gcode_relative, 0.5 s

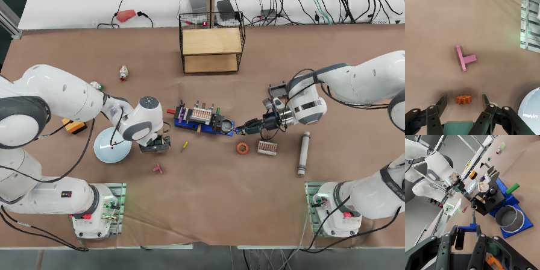R 289 -114 122, -16 93 -32, 63 -15 -76, 40. L 231 280 14, -26 12 -96, -18 97 17, 70. Camera -57 34 1055, 33 2 -94, -1 -100 -2

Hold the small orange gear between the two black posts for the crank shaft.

T1 G91 G1 X0.2 Y0.2 Z0.3 A0.0 B0.0 C0.0 S0.5
T2 G91 G1 X0.6 Y-1.1 Z0.3 A0.0 B0.0 C0.0 S27.1
